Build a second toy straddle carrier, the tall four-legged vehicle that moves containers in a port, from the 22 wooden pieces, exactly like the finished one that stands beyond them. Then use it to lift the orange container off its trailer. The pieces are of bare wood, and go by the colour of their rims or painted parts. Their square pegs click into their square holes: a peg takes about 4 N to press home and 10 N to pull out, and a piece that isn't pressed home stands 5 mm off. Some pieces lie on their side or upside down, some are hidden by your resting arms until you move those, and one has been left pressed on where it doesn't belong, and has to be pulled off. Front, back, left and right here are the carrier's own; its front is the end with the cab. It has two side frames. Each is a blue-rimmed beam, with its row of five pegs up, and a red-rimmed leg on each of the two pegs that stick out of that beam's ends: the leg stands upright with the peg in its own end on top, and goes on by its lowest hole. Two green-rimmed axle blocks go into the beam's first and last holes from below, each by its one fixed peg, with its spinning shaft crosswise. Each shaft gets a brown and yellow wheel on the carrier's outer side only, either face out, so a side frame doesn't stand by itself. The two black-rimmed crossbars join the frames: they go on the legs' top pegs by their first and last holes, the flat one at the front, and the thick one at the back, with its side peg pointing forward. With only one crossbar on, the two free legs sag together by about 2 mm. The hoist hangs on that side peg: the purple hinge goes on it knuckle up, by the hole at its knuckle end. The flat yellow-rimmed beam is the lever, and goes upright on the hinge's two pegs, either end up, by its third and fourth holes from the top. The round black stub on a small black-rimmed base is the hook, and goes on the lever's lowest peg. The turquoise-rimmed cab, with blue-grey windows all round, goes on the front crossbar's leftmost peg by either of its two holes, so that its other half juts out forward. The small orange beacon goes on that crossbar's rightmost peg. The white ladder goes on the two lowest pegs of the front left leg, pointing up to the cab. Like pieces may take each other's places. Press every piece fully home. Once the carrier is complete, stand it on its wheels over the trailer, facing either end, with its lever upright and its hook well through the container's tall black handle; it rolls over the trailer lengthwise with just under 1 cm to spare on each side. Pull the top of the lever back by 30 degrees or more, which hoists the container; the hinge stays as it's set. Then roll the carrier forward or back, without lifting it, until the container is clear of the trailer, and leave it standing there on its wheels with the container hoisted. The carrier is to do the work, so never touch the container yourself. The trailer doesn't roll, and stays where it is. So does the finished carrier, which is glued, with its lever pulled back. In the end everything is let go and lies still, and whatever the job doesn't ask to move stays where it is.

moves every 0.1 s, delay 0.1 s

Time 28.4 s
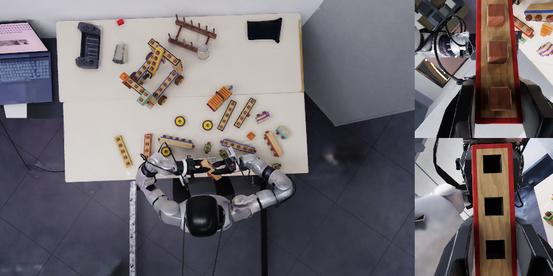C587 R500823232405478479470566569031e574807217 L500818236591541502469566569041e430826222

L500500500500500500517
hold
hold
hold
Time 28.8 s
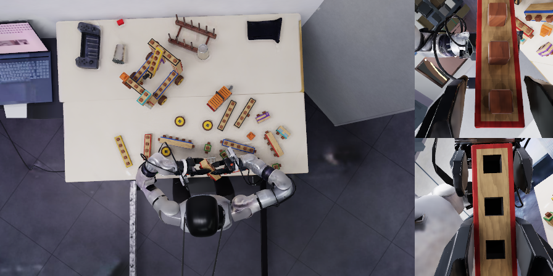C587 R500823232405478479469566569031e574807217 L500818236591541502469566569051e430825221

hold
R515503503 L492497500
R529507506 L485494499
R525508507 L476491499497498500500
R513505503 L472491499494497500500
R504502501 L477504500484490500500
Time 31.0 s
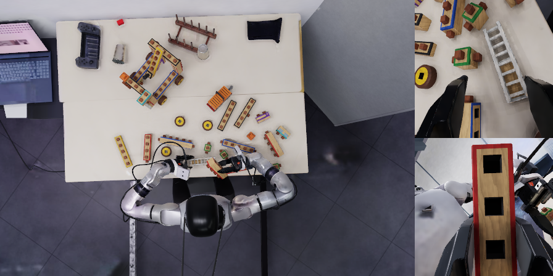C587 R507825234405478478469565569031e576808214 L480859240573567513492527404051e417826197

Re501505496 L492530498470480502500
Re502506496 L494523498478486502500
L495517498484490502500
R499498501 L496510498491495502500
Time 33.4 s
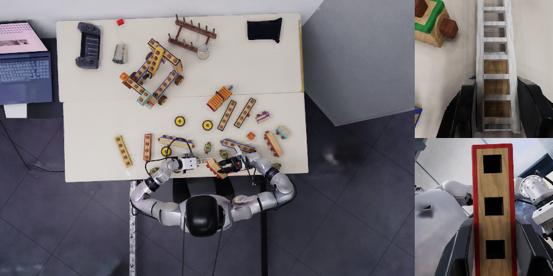C587 R507825234405478478469565569031e576809213 L486875240570571507510500400031e424835202

hold
hold
hold
L499495500
L499488499
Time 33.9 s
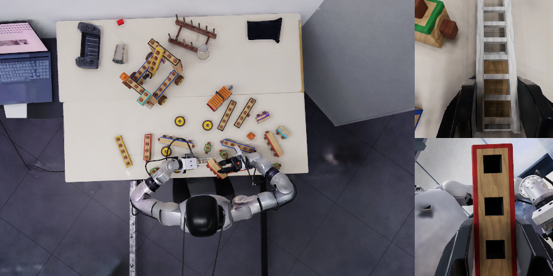C587 R507825234405478478469565569031e576809213 L486875240570571507510500400031e424835202

L499478499502502500490
L500468500507505498490
L501467499517512498490
L501469498525517498490
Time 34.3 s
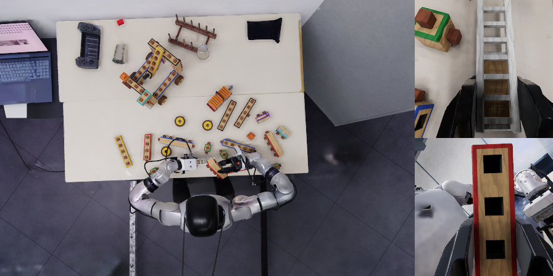C587 R507825234405478478469565569031e575809215 L485867239569571510503511401031e421831201

R491502498499493498490 L501470498532522497490
R482504497497486497490 L501470499534523497490
R475505506490485495490 L501470499536524497490
R475508516483489493490e479523529 L501470499536524498490
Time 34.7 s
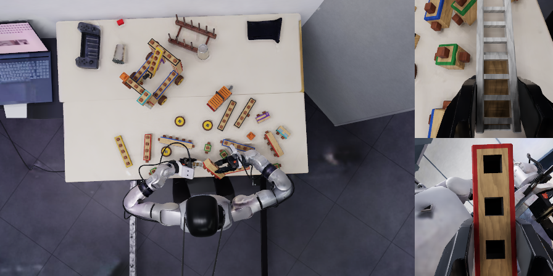C587 R501826233408479466461568563031e573812218 L484859239574566517482543411031e418826197

R484506518482496494490e485519517 L500471498536524498490
R494502517485501497490 L498472499535523498490
R501498511492502499490 L498472497535523499490
R500497505496501501490 L497473497535523499490
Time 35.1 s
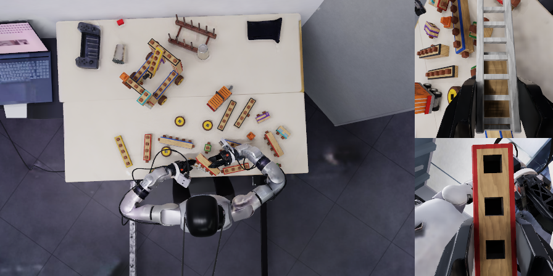C587 R497829238408479468465581547031e569818224 L484849238581555522462577449031e416822193

R500495502 L497474497535523499490
R499495501 L496474497534523499490
R499495501e500508497 L495475496534522500490
R499495501e499509497 L495475496534522500490
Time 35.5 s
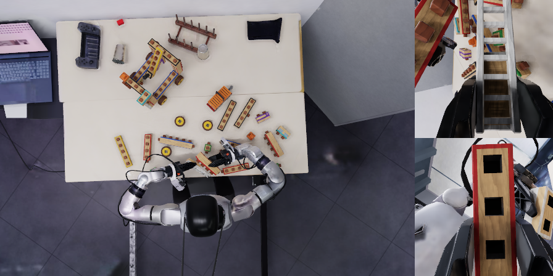C587 R497828238408477468464581546031e568818224 L484841237587546521455589491031e416822194

R500497501 L494476496534522500490
L494476497533522500490
L496481500526517501490
L499486503519512501490
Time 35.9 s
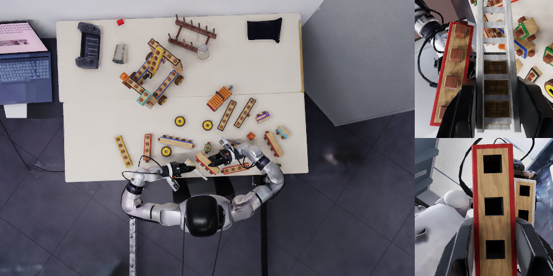C587 R497827239408477468463580547031e568820223 L483833236592538514460584537031e417825197

L502492505509506500490
Re499510496 L503496506503502500490
Re499510496 L502499504
L500499502
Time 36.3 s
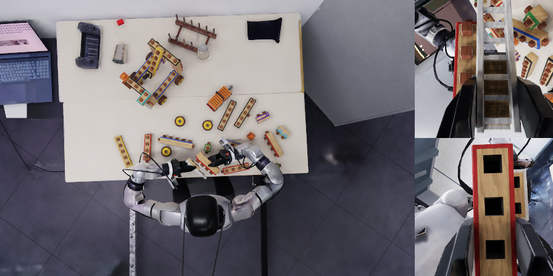C587 R497827239408477468463581547031e568821223 L485831237592538512462580547031e419826201

L499498501
L499498501
L499498501
L499498501
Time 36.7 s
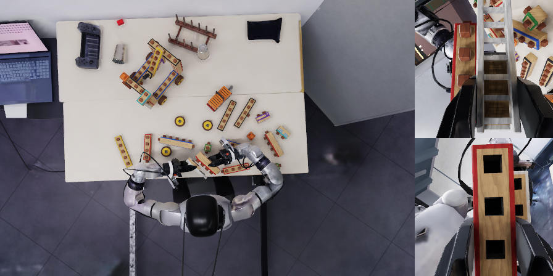C587 R497827239408477468463580547031e568822223 L485832237592538512461580546031e419826202

L499497500
L500498499
hold
hold
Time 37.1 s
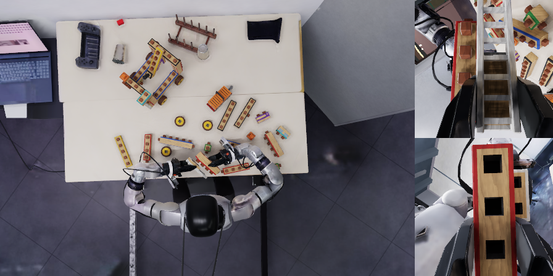C587 R497827239408477468464580547031e568822222 L484831237592537512462580546031e419826202

hold
L501496498
L502493497
L505487494
L508484491500501499490
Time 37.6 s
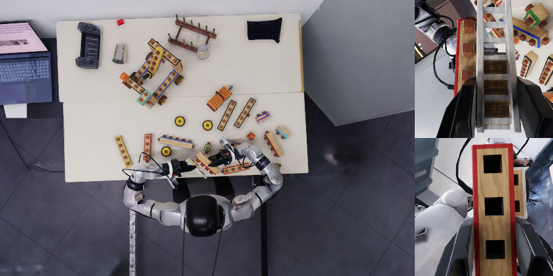C587 R497827239408477468463580547031e568822222 L485829237592537513461580546031e418824202

L509487492
L509491496
L507495499
L505498501
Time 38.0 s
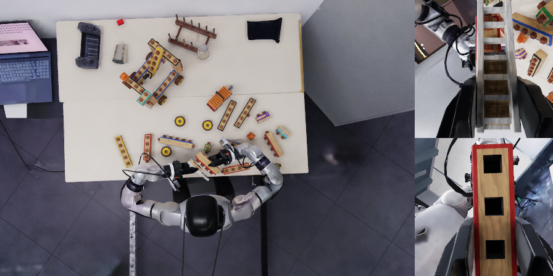C587 R497827239408477468463580547031e568822222 L487824235592536512463580547031e417821202

L503500500
L501501500
hold
hold
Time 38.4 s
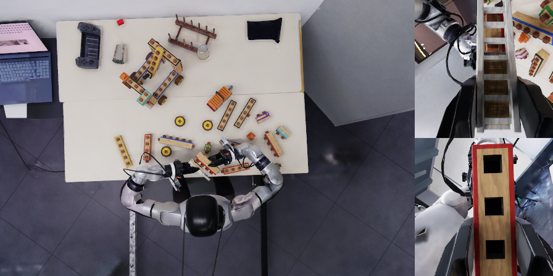C587 R497827239408477468463580547031e568822222 L488824235592536512463580546031e417821203

hold
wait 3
L501501500
L501500501
hold
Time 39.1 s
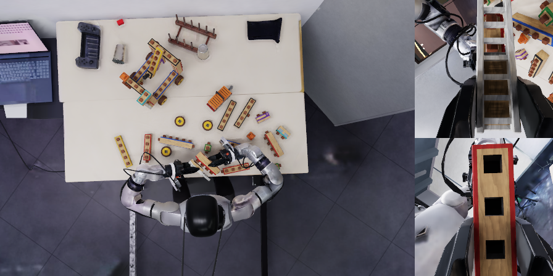C587 R497827239408477468463580547031e568822222 L488824235592536512462580546031e417821203

hold
L501500501
L501500502
L502500502
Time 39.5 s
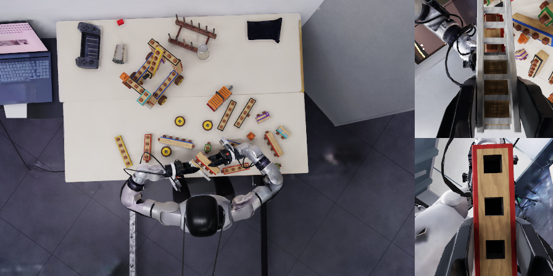C587 R497827239408477468463580547031e568822222 L488825236592537512462580546031e417821203

L502500502
L502500502
L501500502
L501500503
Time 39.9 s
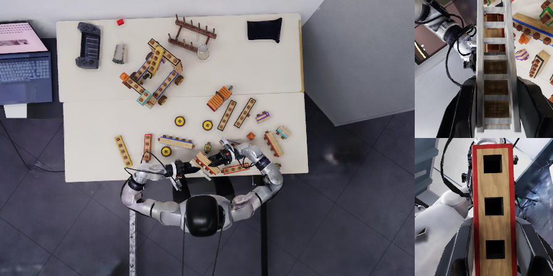C587 R497827239408477468463580547031e568822222 L489824236592537511463580547031e418821204

L502500503
L503500503
L503499503
L502499503
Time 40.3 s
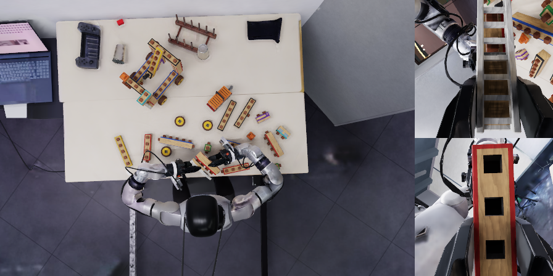C587 R497827239408477468463580547031e568822222 L490824237592537511462580547031e418821205

L501500502
hold
hold
hold
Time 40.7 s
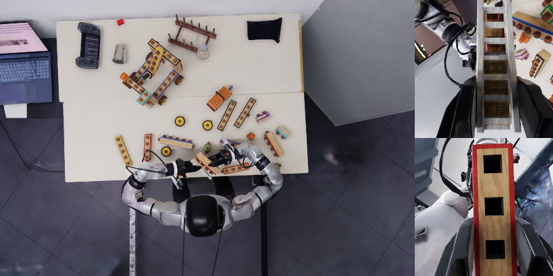C587 R497827239408477468464580547031e568822222 L490824237592537511463580546031e418821206

R499501496500498500490 L502498504500499499490
R497501493500497500490 L503496508501498498490
R496501491500496500490 L503495510501497498490
R495502489499495500490 L503494511501496497490
R496501490499495500490 L502494510501497498490
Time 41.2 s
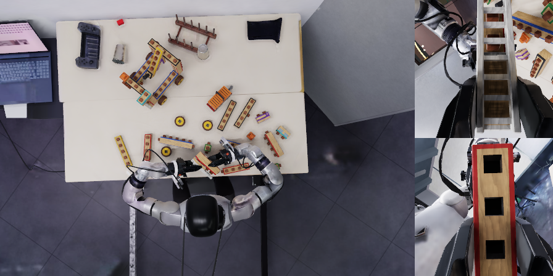C587 R497827238408477467463580548031e568823222 L491824237592537511463580547031e419821206

R497501491499496500490e498507499 L502495509501497498490
R497501491498496500490e498507499 L501495509501496498490
R497501492499496499490 L501495509501496498490
R498499496500498499490 L500496506500497498490
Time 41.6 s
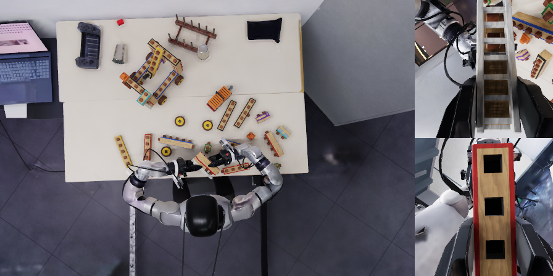C587 R497827238408477468463580547031e568824222 L491824238592537510463580547031e419821207

R500499500500500500490 L500499502500498499490
R500499501 L498500499500499500490
R501499503501501500490 L495500496
R501499503 L495499498
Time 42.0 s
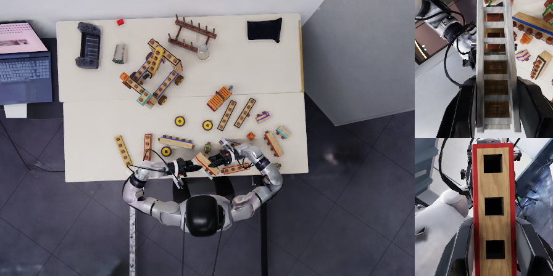C587 R497828238408477467463581546031e568824222 L490825237593536510463581545031e419822206

R502499503e499504498 L497499499
R502499503e500504498 L498499499
R503499503 L498499499
R503499503 L498499500
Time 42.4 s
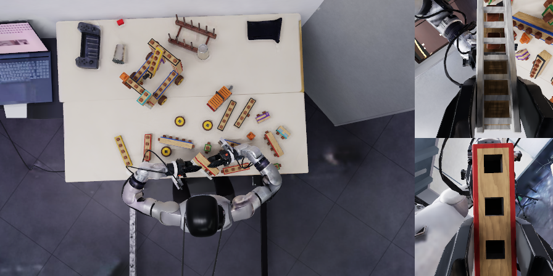C587 R496827238408478467463580547031e567825222 L490825237593536511463581546031e418822205

R503499504 L498499500
R503500504 L498499500
R503500504 L498499500
R503499503 L498499500
R503499503 L498500500
R502499503 L498499500
R503500503 L498500500
R503500503 L498500500
R503499503 L498500500500500501521
R503500503 L498500500500500501521
R502500503 L498500499500500501517
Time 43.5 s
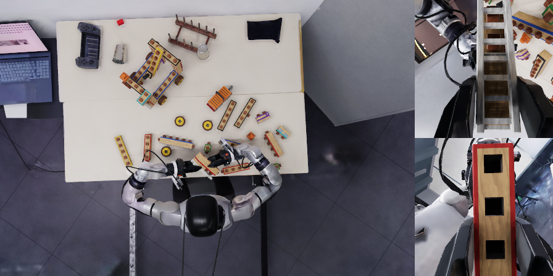C587 R497828239408478468464581547031e567825222 L490825237592537511463581546049e418821205

hold
hold
hold
hold
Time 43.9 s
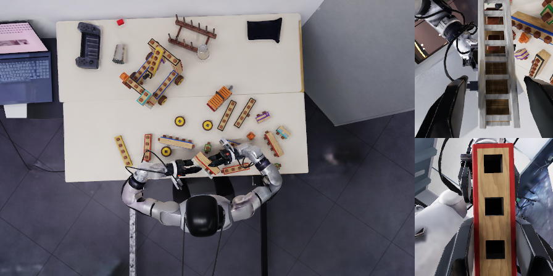C587 R498828239407479469465581548031e570822220 L489824237592537511463581546050e418820204

R513502503499504495490 L493497499
R526504506499508490490 L487495499
R545507508498513483490 L481491498
R555507510498516480490 L478489498
R562509512498519477490 L481491498
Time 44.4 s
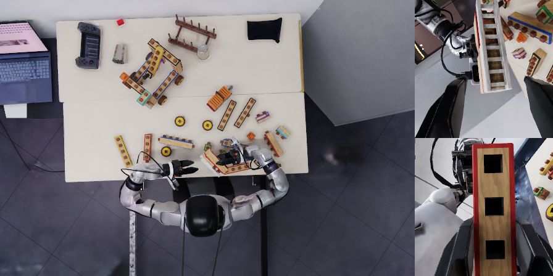C587 R512831242401498483490586550031e574815214 L484823236592537511462580545050e417819202

R562509514498520478490e510465473 L485493498
R563511517499521477490e505469478 L492495498
R564513519500521475490 L496497499
R566514521500522473490
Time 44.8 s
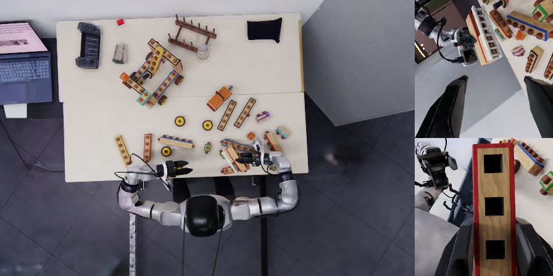C587 R537836247405530510532584544031e578801205 L480821236592537511462580546050e416817201

R567517520500523472490
R569519519499523472490
R571521519498524471490
R573523518498525470490
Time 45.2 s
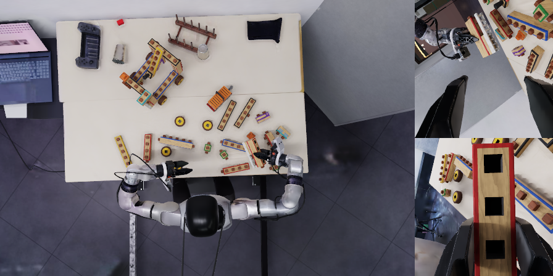C587 R557842253422555530562571534031e577796203 L480821236592537511463581546050e416817201

R575524517497526469490
R575525516497526469490
R575525516496526469490 Le499494498
R576527514495527468490 Le498493498
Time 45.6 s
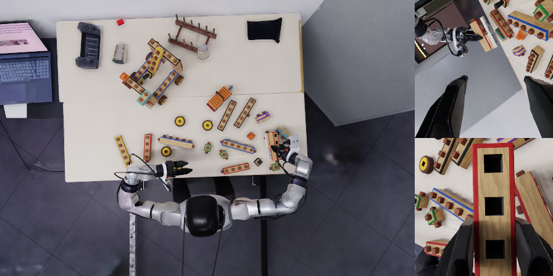C587 R582850262461578549591541507031e577800206 L480820236593536511463581546050e416816200

R577528512495528468490 L500503501
R575530508494527468490 L501502500
R572530507494526470490
R551528500495517479490
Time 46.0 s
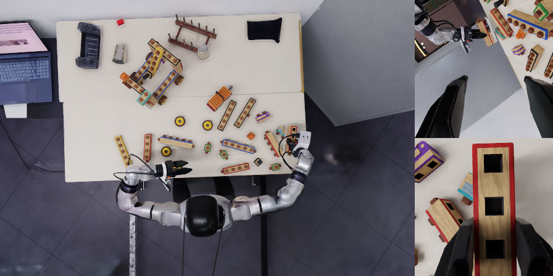C587 R602860270502585553597511480031e577808211 L480821236592536511463581545050e415816200

R533526493496510487490
R517524487494504493490
R511512494498502496490
R511506494498502496490
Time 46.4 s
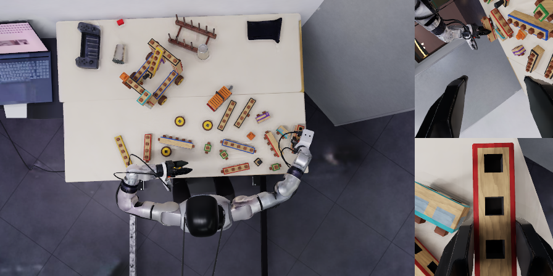C587 R607867269509586551597505475031e575812214 L480821236593536511463581545050e415815200

R508504495498501497490
R507503494498501497490
R507502494498501497490 Le499495498
R506501495498501497490 Le499495498
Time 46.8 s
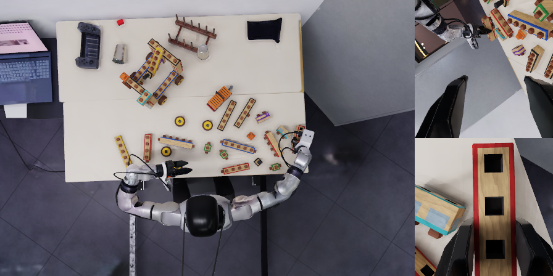C587 R607867269509585551597505475031e575813214 L480820236593536511463581545050e415815200

R507502494497502497490
R507502493497502497490
R506501494498501498490
R504501496
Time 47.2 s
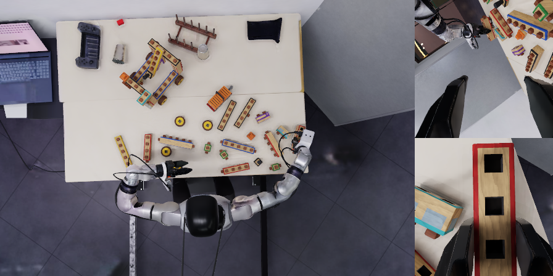C587 R608868268511586550597503474031e575813214 L480821236592537511462581545050e415814199

R503501497
R502501497
hold
hold
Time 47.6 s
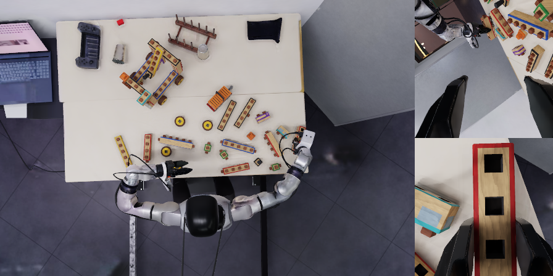C587 R608868267511586550597502474031e575812214 L480820236593536511463581545050e415814199

hold
hold
R500500500500500500521
R500500500500500500521
R500500500500500500518
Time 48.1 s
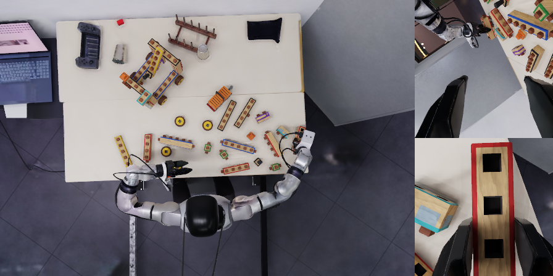C587 R608868267512586549596502474050e575812214 L480821236592536511463581545050e415814199

R499499502
R499499502
R499499502
R500499502
R499492498 L486504503499499506500
R497486494 L473508506497497513500
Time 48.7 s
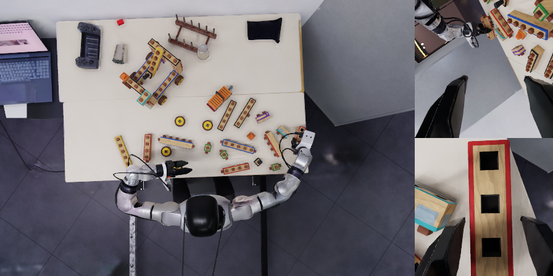C587 R609867266513586549596501473052e576811212 L479821236592538511461580546050e415812200

R493477491 L452516512493493523500
R490470493 L440523515490491528500
R487466511501498500500 L434535516487489532500
R486467529501497497500 L432546516485488534500
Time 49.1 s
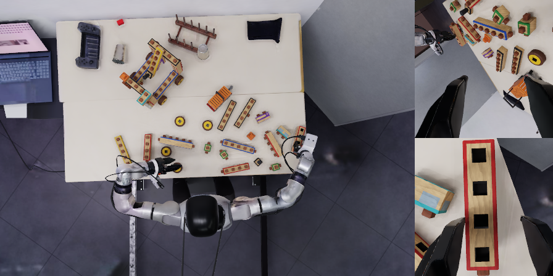C587 R608858264514586549596500473052e577807209 L462824242575565516435565540050e416803201

R478488537500493484500 L434558514483487534500
R475514527495491472500 L434564513482486535500
R458515533499487467500 L440564513484487535500
R448499544505485467500 L444559516488488535500
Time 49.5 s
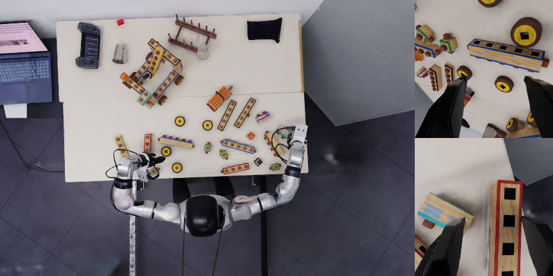C587 R596858278533579551594469487052e575810215 L439846248535593509407533518050e419799208

R444490540508487472500 L453554516490489531500
R442488534509490477500 L461548515492491527500
R442490524510495486500 L472536512495493520500e511506521
R438491518511499495500 L480526509497495515500e509502515
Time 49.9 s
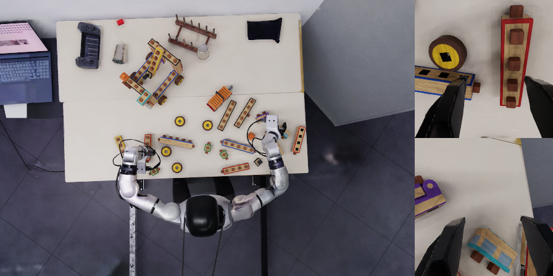C587 R578856289544565561585448493052e570819221 L429861252508600503401508509050e421802215

R435496508512505507500 L487514504498496509500
R432498503513509515500e469538510 L494508501499498504500
R434499494514514522500e466540504 L497502500
R440498487513519525500
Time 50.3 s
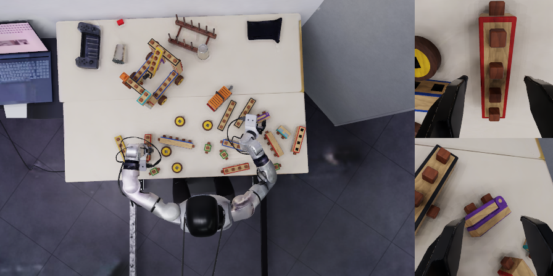C587 R553859289541564565590462480052e560830225 L426865254501600502400501505050e423802218

R448497482513521528500
R466494487508516518500 Le503494503
R468494484506518518500e522431531 Le503493503
R474504491504515514500e523434534
